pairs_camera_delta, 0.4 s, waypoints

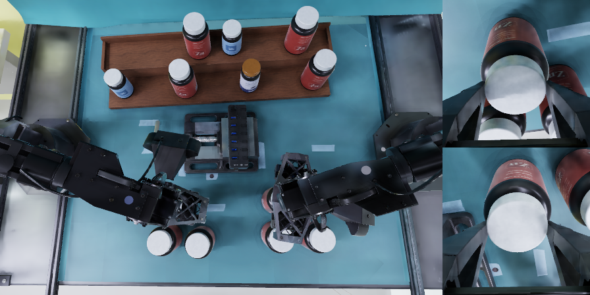R 128 105 533, 3 22 97, -14 97 -22, 47. L -98 119 539, 1 22 98, 99 16 -5, 48. Camera 676, -3 -22 -97

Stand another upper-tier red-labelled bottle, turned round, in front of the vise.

R: position x=+2 y=+3 z=+11 rotation rx=-0.1 ry=-0.2 rz=-3.0 grip=-12 | L: position x=+0 y=-1 z=+12 rotation rx=-0.1 ry=+0.0 rz=-2.1 grip=-13
